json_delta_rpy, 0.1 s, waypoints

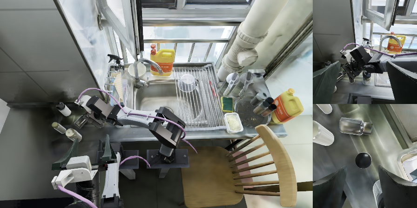R 188 242 127, 34 69 -64, 90 -44 1, 60. L -38 131 459, 98 11 18, 11 -99 0, 87. Camera -193 -47 962, 48 -3 -88, -3 -100 2

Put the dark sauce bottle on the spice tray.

{"right": {"position": {"x": 1.9, "y": 5.8, "z": -24.2}, "rotation": {"roll": -1.6, "pitch": 0.7, "yaw": -1.9}}, "left": {"position": {"x": 1.0, "y": -0.1, "z": -0.9}, "rotation": {"roll": 0.0, "pitch": 0.8, "yaw": -0.1}}}
